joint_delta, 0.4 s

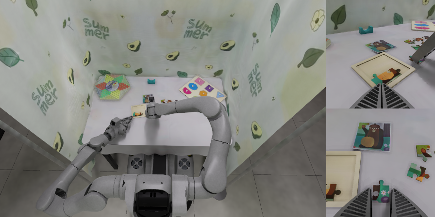R joints 32 -15 -125 -107 163 0 -52, 567 54 21, 50 9 -86, 17 -98 0, 32. L joints 123 61 -20 -133 -59 25 -2, 520 202 19, 78 -46 -42, -50 -86 0, 0. Camera -153 -44 1177, 55 2 -84, 2 -100 -1

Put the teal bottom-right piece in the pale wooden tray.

R496502499502499500501501
